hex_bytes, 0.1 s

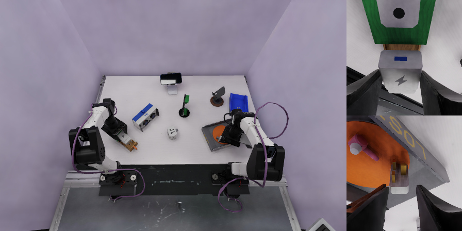R 296 882 381, 1 100 -4, -44 -3 -90, 37. L -300 882 398, -1 100 -3, 60 3 80, 48. Camera 951, 0 85 52, 100 0 0

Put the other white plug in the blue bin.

7FF80181C7F480280093C803804820800800800F17
